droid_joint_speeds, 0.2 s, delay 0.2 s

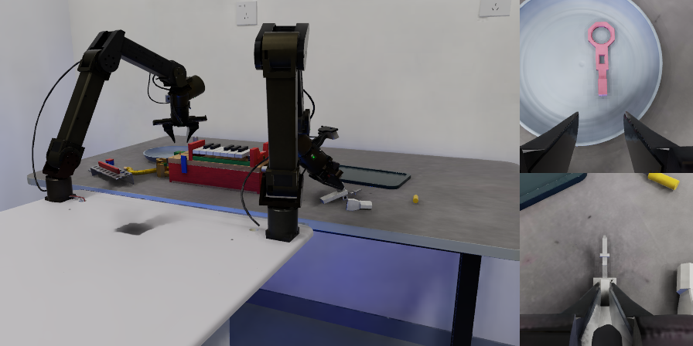R joints 15 73 26 -12 37 48, 277 -344 38, 51 -50 -71, -70 -71 0, 7. L joints -14 117 94 -47 -22 -51, 467 247 81, 37 28 -89, 64 -77 3, 38. Camera -817 -631 371, 88 40 -26, 41 -91 -1

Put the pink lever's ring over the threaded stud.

[0.00, 0.00, 0.00, 0.00, 0.00, 0.00, 1.00, 0.00, 0.00, -0.01, 0.02, -0.03, 0.00, 0.55]
